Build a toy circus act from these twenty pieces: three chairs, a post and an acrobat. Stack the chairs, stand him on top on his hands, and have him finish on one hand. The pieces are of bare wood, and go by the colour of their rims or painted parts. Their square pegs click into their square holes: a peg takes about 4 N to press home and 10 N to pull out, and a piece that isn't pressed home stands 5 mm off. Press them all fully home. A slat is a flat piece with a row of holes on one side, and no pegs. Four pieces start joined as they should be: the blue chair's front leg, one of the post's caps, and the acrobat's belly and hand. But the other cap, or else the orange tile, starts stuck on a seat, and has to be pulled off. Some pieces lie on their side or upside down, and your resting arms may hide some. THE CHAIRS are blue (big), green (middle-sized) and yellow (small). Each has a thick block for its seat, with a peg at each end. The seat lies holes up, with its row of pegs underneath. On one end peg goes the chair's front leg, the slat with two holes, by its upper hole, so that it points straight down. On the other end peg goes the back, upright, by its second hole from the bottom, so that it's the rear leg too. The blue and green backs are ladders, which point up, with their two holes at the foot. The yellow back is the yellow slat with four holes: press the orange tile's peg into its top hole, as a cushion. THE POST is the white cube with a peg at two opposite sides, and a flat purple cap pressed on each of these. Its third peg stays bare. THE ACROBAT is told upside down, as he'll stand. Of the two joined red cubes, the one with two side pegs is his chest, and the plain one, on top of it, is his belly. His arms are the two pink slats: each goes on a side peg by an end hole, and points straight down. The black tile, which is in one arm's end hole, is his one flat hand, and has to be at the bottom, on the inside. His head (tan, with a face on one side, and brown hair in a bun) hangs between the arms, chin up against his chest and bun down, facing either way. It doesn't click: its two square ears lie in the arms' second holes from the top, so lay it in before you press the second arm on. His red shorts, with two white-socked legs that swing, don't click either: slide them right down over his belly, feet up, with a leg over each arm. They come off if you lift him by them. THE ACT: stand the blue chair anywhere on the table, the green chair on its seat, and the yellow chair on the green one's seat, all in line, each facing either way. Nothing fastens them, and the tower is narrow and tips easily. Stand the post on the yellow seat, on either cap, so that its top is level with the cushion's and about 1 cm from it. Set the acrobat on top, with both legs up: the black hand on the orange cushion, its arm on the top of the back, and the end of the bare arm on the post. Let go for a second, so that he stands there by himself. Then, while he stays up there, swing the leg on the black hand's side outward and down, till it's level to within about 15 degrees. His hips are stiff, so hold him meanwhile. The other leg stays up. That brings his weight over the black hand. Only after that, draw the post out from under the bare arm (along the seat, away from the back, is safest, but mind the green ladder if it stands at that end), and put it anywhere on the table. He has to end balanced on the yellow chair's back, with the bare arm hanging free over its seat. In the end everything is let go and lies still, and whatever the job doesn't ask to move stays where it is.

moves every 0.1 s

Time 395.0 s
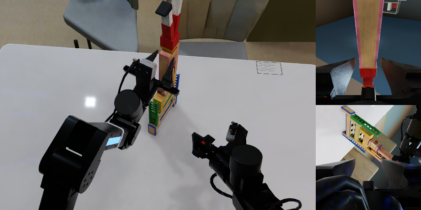C559 R529683334460545580435425510052 L506661388548474583414501551050

hold
hold
R500495506502498501477
R500489511505496501477
R499475524512492502487
